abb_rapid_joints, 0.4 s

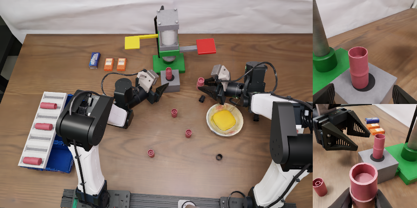R joints 1 111 55 16 -64 -38, 409 -92 125, 32 90 -29, 94 -33 1, 25. L joints -13 120 43 64 32 9, 445 64 98, 70 -69 -20, -71 -71 -2, 58. Camera -6 -4 856, 41 10 -90, 6 -100 -8
T_ROB_R: MoveAbsJ [1.1,111.5,54.6,16.0,-64.1,-38.1], vmax, fine, tool0;
T_ROB_R: g_MoveTo 24.8;
T_ROB_L: MoveAbsJ [-12.8,120.1,42.5,63.8,32.1,8.7], vmax, fine, tool0;
T_ROB_L: g_MoveTo 58.2;

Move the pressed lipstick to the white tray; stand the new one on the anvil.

T_ROB_R: MoveAbsJ [1.0,111.7,55.2,15.1,-64.5,-38.2], vmax, fine, tool0;
T_ROB_R: g_MoveTo 19.3;
T_ROB_L: MoveAbsJ [-12.7,120.7,42.3,64.4,32.0,8.3], vmax, fine, tool0;
